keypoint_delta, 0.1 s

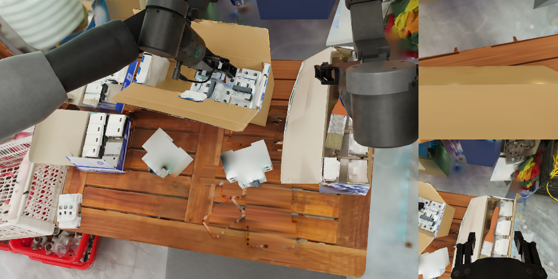R 60 614 298, -1 82 58, 100 0 2, 61. L -186 760 392, 6 98 19, 94 1 -33, 61. Camera 839, -24 92 30, 97 25 0

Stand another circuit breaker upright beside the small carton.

R500500500504500500495500500 L496461497508499501498500506
